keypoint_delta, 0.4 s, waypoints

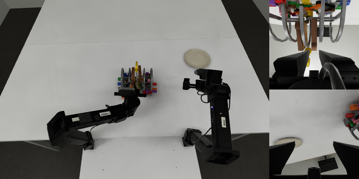R 303 748 451, -18 75 64, -98 -22 -2, 85. L -33 738 447, 8 17 98, -100 1 8, 24. Camera 908, -2 87 49, 100 2 0

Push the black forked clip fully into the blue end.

R500500500504501500496499500 L488462520500508498492511499
